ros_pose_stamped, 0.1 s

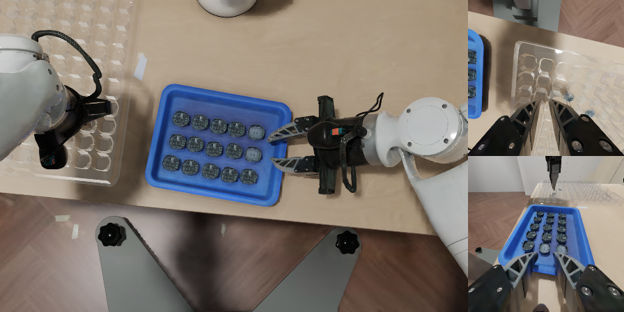R 459 -59 43, -2 79 -61, 100 3 0, 33. L 491 258 54, 10 1 -100, -16 99 0, 13. Camera 296 19 869, 18 -1 -98, 5 -100 2
right_pose: {position: {x: 0.4588, y: -0.0586, z: 0.0429}, orientation: {x: -0.623, y: -0.645, z: -0.309, w: 0.316}}
right_gripper: {position: 0.0325}
left_pose: {position: {x: 0.4905, y: 0.2583, z: 0.0545}, orientation: {x: -0.078, y: 0.996, z: 0.003, w: 0.048}}
left_gripper: {position: 0.0129}

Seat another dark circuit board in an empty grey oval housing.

right_pose: {position: {x: 0.4588, y: -0.0584, z: 0.0429}, orientation: {x: -0.624, y: -0.645, z: -0.309, w: 0.316}}
right_gripper: {position: 0.0315}
left_pose: {position: {x: 0.4998, y: 0.2910, z: 0.0529}, orientation: {x: 0.066, y: 0.997, z: -0.003, w: 0.027}}
left_gripper: {position: 0.0142}
